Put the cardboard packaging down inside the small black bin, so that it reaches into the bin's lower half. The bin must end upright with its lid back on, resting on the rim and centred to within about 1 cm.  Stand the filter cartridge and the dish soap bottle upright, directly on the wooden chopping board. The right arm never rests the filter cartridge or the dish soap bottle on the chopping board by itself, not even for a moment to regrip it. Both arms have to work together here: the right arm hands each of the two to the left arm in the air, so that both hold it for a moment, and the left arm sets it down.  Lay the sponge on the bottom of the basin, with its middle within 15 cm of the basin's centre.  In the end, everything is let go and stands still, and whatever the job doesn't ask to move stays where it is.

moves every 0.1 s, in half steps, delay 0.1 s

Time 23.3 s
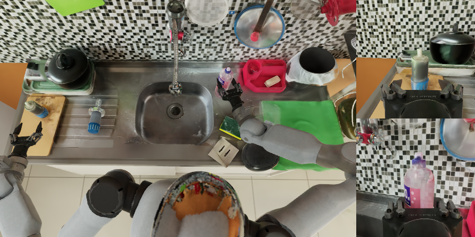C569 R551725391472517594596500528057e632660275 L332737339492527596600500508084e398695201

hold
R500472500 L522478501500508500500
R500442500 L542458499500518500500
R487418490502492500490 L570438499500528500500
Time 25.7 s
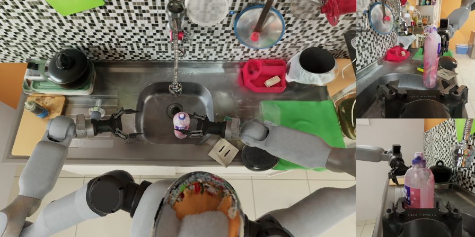C569 R496711328404517521521500598056e634652271 L470716329596526513513500401098e374683232

L577504489500530500500
L538504495500516500500
L508502501
L497502504
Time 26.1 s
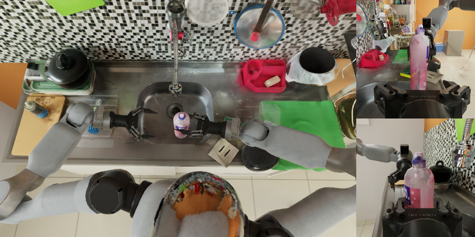C569 R496711328404517521521500598056e634652271 L480716328596526499499500400101e369682248

hold
hold
L528508501
L556514499
L577516491
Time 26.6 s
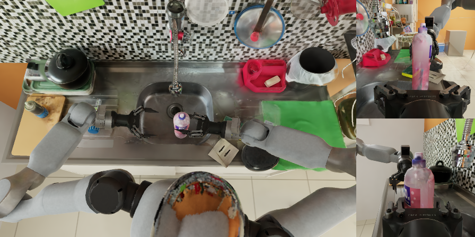C569 R496711328404517521521500598056e634652271 L485718329597526500500500400101e369681252

L587518489
L585520488
L577518489
L559514491500502500490
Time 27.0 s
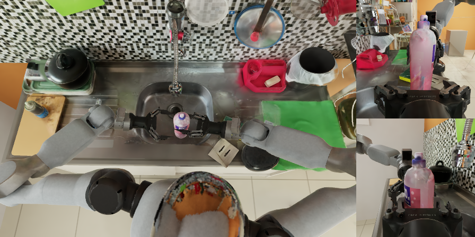C569 R496711328404517521521500598056e634652271 L502722328596526500500500400101e368677265

L547510492500502500490
L526506495498500500460
L507502495498500500460
L502500498500500500460
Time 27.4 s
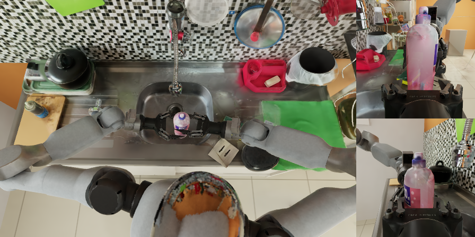C569 R496711328404517521521500598056e634652271 L508723328596526499499500400064e368673274

L500500498500500500471
L500500498500500500480
L500500498500500500481
L500500498500500500481
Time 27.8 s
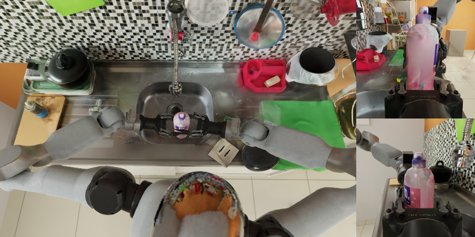C569 R496711328404517521521500598056e634652271 L508723328596526500500500400056e368673273

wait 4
R500500500500500498538
R500500500500500498538
R498500500500500500530
R498500500498500500512
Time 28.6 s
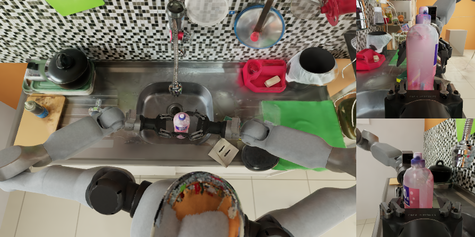C569 R496711329404517521521500598090e634652271 L508723327596526499499500400055e368674273

hold
hold
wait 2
R527496493 L474488501
R555490487 L446476503
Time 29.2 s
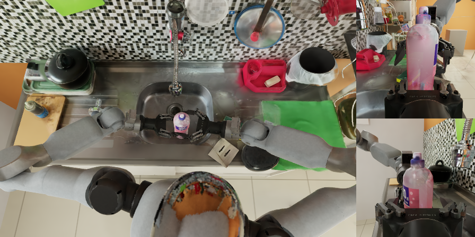C569 R497711328404517521521500598092e634652269 L507723327596526499499500400055e368675270

R592496491500504496500 L411468511502490500490
R611504488499506494500 L387464516502482500490
R611518499497510490500 L375466519500470500490
R599530504494510487500 L370472522500462500490
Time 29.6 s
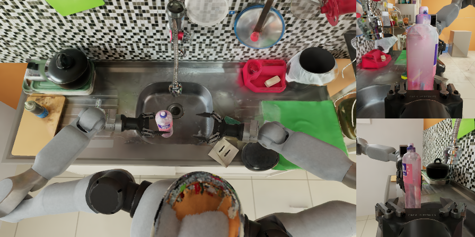C569 R515711325405521522523501597092e641650254 L487716328596526507507500400055e371683246

R591536505496508486500 L369476518500460500490
R588540509496510484500e513510440 L369474518500458500490
R586542510494512485500e511512444 L365476518500456500490
R584536510496510486500 L363478519500458502490
